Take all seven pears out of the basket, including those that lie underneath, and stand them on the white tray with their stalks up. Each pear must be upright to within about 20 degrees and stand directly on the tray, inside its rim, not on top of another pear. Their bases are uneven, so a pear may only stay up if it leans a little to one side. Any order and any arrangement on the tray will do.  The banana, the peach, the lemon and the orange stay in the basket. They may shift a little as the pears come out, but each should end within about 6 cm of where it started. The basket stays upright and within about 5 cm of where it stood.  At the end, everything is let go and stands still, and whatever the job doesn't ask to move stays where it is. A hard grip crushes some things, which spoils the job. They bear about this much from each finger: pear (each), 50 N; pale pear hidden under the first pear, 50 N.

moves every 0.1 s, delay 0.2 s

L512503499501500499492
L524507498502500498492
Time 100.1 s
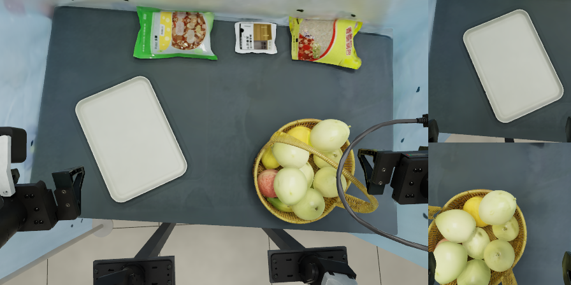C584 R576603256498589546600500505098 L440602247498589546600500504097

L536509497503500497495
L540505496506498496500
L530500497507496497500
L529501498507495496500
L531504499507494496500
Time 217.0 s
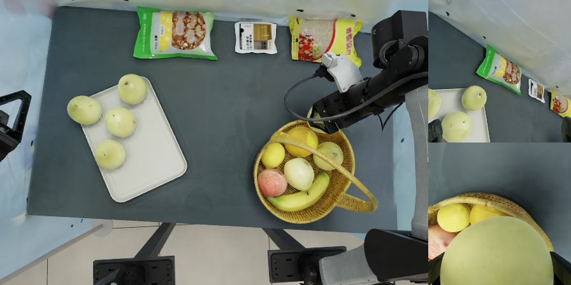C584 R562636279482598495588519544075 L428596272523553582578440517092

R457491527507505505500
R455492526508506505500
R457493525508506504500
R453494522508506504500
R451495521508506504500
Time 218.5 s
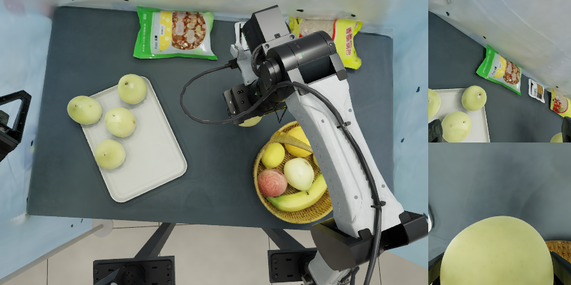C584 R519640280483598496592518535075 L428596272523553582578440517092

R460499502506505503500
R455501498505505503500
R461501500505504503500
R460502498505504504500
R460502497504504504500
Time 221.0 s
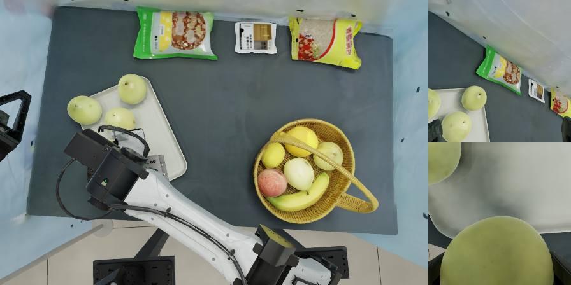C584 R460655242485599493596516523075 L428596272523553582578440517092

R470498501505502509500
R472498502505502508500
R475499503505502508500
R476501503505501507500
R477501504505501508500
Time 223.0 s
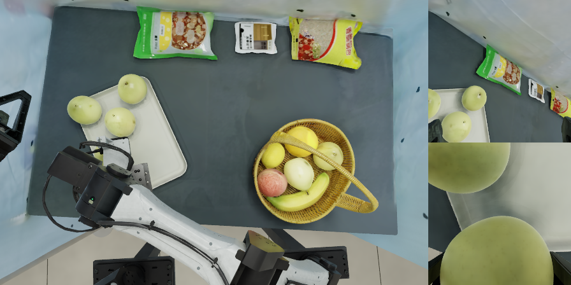C584 R451658240478597498595522521075 L428596272523553582578440517092

hold
R501503501
R501506501
R501506501
R502508501
R501508501
R501507501
R501506502
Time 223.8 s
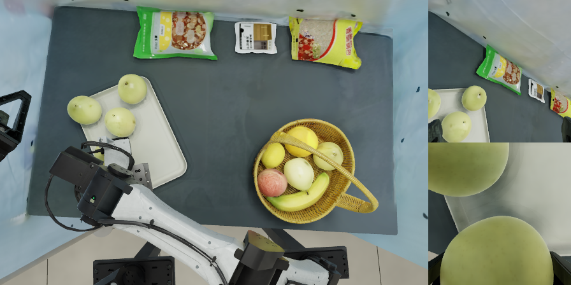C584 R451661240478598498595522521075 L428596272523553582578440517092

R500505502
R501505502
R501505502
R501505502
R501504502
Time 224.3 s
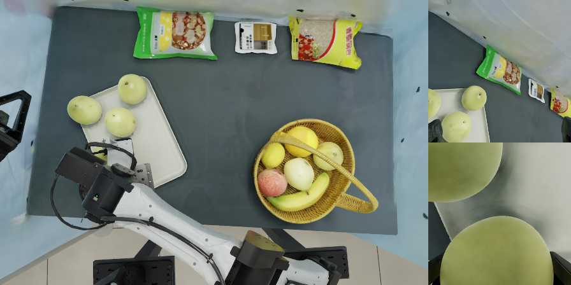C584 R451664240479598498595521521075 L428596272523553582578440517092

R501503502
R500503503
R500503502
R501504502
R500500500
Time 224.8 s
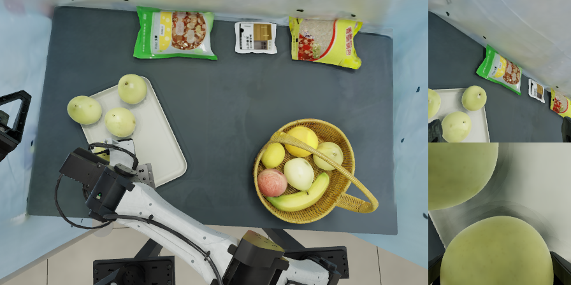C584 R451667240479598498595521521075 L428596272523553582578440517092

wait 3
R500500500500500500515
R500500500500500500515
R501500500500500500510
R503500499
R503500498
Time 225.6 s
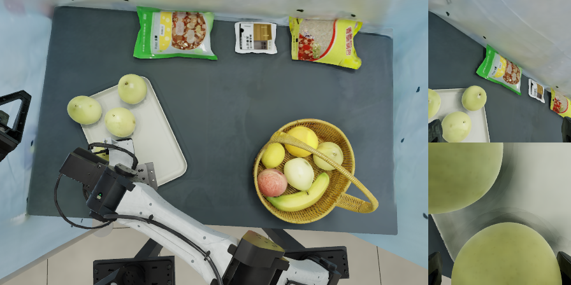C584 R450667240477597499595522521088 L428596272523553582578440517092

R502497499
R504488499
R505479500
R506473500
R507468500
R508467499501499500500
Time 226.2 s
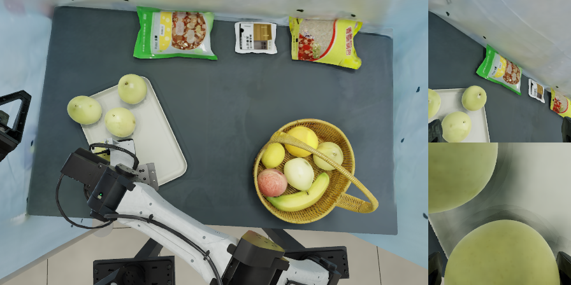C584 R451667240478598498595522521088 L428596272523553582578440517092

R509465498502498500500
R509464498503497501500
R511465496503496501500
R514466493504494500500
R518468490505493499500
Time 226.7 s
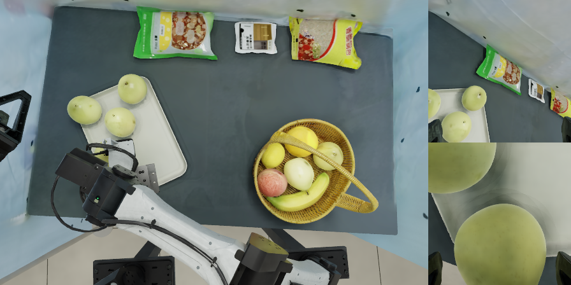C584 R453660239479598499595521521088 L428596272523553582578440517092

R524473487506491497500
R527475484506489496500
R532477486507487495500
R536478488508486495500
R543482494509486495500
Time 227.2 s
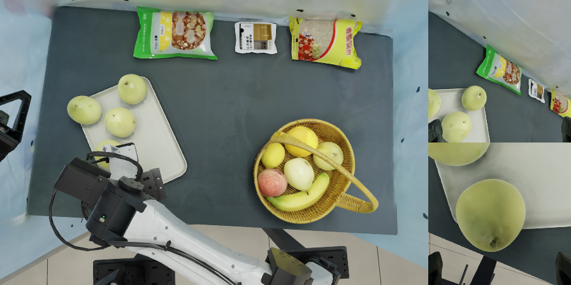C584 R460651235480598503594519530088 L428596272523553582578440517092

R546484499509486495500
R535487503508488497500
R534488508509489497500
R537490512509489497500
R544491513509489496500
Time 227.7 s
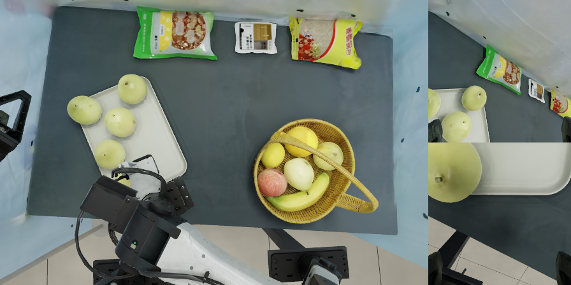C584 R476647231486599507589509544088 L428596272523553582578440517092

R545488513510489497500
R544488512510488497500
R545489511510487497500
R531491510508489497500
R532492510509489497500
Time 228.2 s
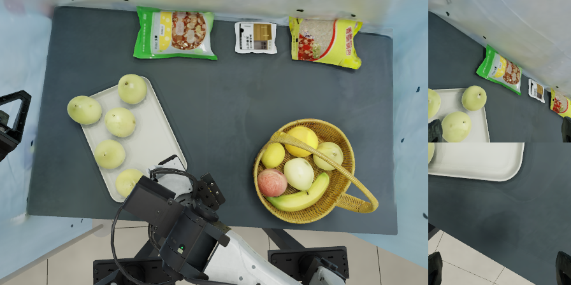C584 R494645233491599513584501554088 L428596272523553582578440517092

R534493509509489496500
R545494508509489495500
R533492509508491497500
R534492508508490497500
R536494508508489496500
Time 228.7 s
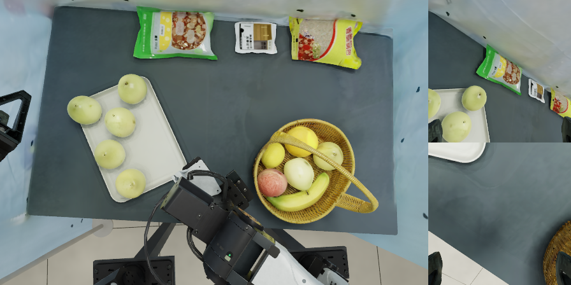C584 R509643235493597521577492563088 L428596272523553582578440517092

R544496508509488494500
R532494508508491496500
R531494508508490496500
R535495508508489495500
R544496507509488494500
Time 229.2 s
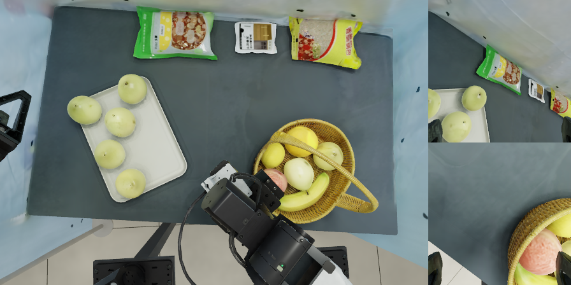C584 R521642236494596527571485569088 L428596272523553582578440517092

R533495506508490495500
R531497506509489495500
R534502506509488493500
R539504505509488493500
R539504505511487493500
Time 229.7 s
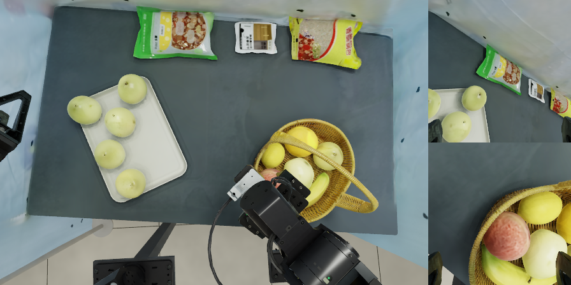C584 R536643236497594534563476574088 L428596272523553582578440517092

R538507505512486492500
R528507506509488493500
R524507506509488493500
R520507508509488494500
R516506506508490496500
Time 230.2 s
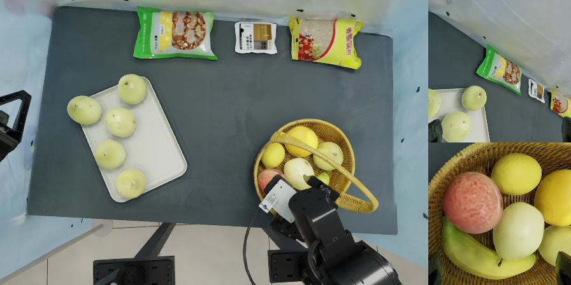C584 R553647236500590543552463577088 L428596272523553582578440517092

R512505507507491497500
R507504508507491498500
R504504507505493499500
R502504506505493500500
R500503508505493501500
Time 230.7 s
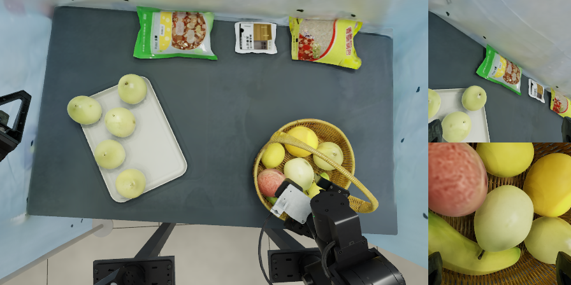C584 R559651236503588548545456578088 L428596272523553582578440517092

R501504507505494501500
R499501507504495501500
R497501508504495502500
R497502509503496502500
R498505508503496502500
